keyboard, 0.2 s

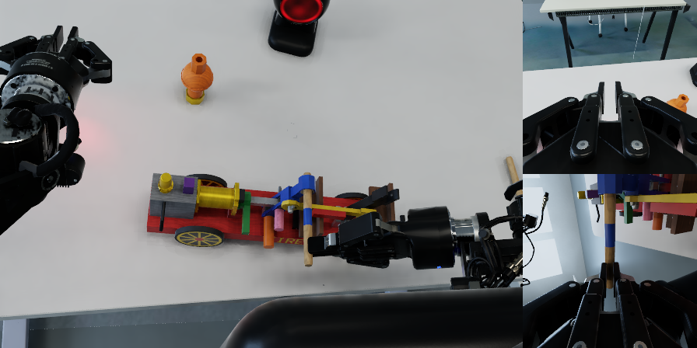R 192 717 241, -91 41 0, 41 91 -6, 10. L -139 641 471, 1 47 88, 100 0 -1, 15. Camera 883, 15 89 42, 99 -16 0

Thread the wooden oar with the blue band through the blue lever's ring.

R> w5 x10
